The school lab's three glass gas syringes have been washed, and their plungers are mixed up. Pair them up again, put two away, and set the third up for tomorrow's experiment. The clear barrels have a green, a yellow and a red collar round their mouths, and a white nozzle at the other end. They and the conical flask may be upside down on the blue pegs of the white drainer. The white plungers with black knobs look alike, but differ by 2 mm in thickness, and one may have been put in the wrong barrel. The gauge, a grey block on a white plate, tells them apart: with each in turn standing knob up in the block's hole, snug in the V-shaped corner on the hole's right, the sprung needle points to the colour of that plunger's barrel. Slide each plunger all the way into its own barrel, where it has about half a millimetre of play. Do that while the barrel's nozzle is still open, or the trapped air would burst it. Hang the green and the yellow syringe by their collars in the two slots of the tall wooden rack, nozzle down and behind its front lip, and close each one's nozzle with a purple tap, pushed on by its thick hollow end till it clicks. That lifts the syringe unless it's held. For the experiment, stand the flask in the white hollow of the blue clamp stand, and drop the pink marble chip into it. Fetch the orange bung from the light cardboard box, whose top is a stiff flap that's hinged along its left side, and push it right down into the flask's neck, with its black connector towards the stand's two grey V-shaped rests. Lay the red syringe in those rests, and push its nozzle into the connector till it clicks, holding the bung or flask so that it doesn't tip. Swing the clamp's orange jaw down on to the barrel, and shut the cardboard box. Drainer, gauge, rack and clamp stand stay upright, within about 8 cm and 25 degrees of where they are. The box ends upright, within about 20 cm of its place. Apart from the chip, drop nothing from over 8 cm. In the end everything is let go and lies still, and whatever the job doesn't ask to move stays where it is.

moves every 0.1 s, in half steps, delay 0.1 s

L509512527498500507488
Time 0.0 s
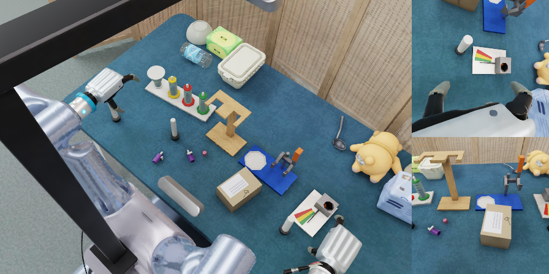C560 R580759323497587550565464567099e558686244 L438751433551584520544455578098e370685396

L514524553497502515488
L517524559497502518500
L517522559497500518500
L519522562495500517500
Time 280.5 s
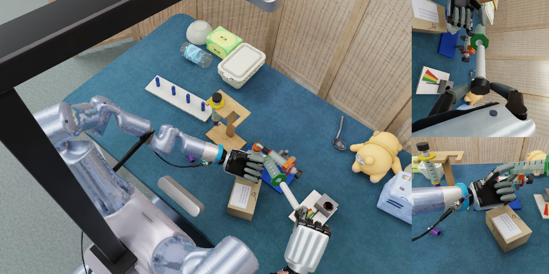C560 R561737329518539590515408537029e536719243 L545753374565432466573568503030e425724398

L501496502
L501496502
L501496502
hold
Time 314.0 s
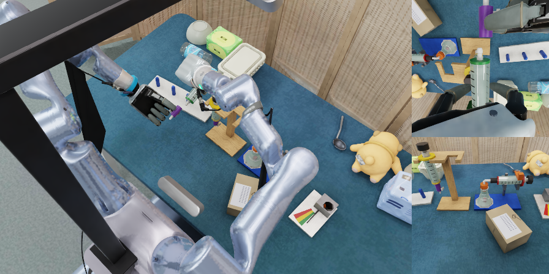C560 R494728422533594512430516570029e543681331 L479734407585478451532594514016e392651409

R494500502
hold
hold
hold
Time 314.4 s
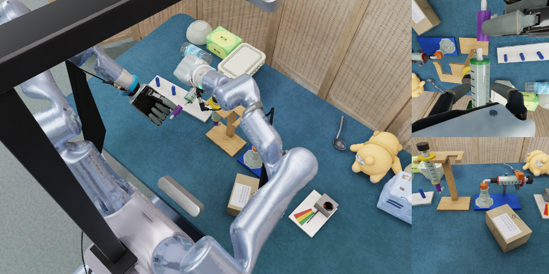C560 R493727422532594512429515568029e543681331 L479734407585478452532594513016e392651409

L507500502502496496490
L515500503505492493490
L511502501502494496490
L507500502
L508498507
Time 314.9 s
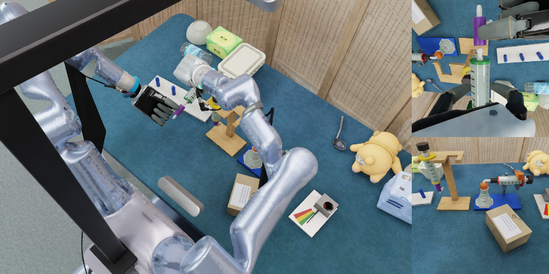C560 R493727422532594512429515568029e543681331 L481734408586477454534593516016e391652409

L508496507
L508496507
L508496507
L508498507
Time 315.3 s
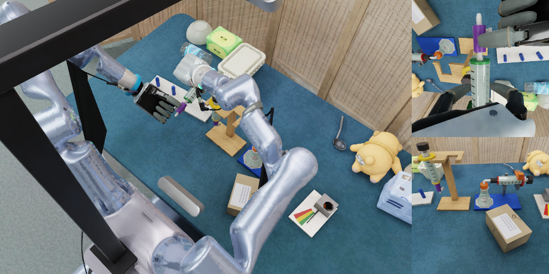C560 R493727422532594512429515568029e543681331 L482733410586477454534593516016e392652410

L504500502
hold
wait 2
L503498503
L506496508
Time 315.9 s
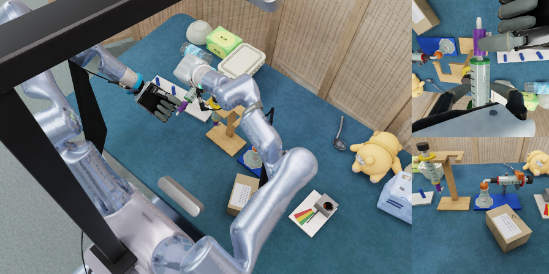C560 R493727423532594512429515569029e543681331 L483733410586477454534593516016e393652410

L509496511
L510496510
L509496508
L508494509
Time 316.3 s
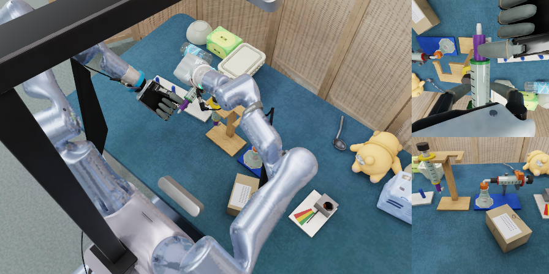C560 R493727423532594513429515569029e543681331 L484732412586477454534593515016e394652411

L508494509
L506496508
R497500497 L505496506
R497500497 L505496506
